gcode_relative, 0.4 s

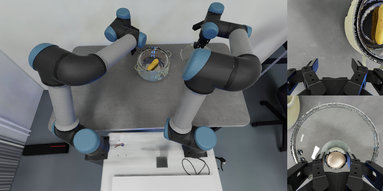R 600 -383 219, 0 0 -100, 52 -86 0, 43. L 628 109 182, 0 0 -100, -64 -77 0, 70. Camera -177 9 998, 48 0 -88, -2 -100 -1

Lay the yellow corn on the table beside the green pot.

T1 G91 G1 X0.6 Y1.6 Z-0.2 A0.1 B0.0 C-0.2 S3.1
T2 G91 G1 X-25.5 Y-131.8 Z-6.5 A0.0 B0.0 C0.0 S69.8
